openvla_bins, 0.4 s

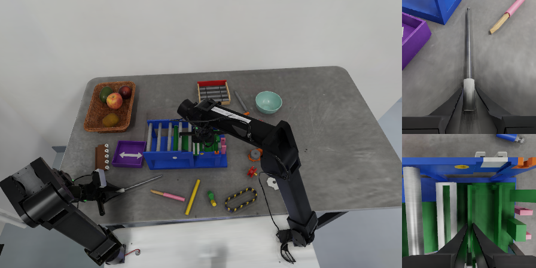R 9 26 917, 2 34 94, 100 -4 0, 5. L -315 219 884, 65 15 74, 41 76 -51, 14. Camera 865, -1 -57 -82

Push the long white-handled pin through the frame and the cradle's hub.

128 128 128 128 128 128 0 135 116 106 147 131 156 0
